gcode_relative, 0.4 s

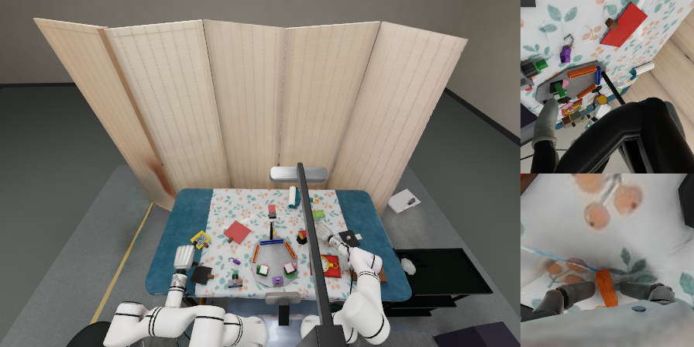R 508 -309 12, 24 -27 -93, 70 72 -3, 28, tips 1 95 116, -11 122 143, -15 84 77, -31 79 71, -50 84 67. L 342 371 208, 46 -70 -55, 84 15 52, 102, tips 35 67 144, 43 157 141, 39 79 81, 55 75 68, 71 79 61. Camera -112 74 1216, 70 -1 -72, -2 -100 -1

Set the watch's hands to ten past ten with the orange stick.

T1 G91 G1 X-0.5 Y-0.2 Z-0.4 A0.0 B0.0 C0.0 S29.2
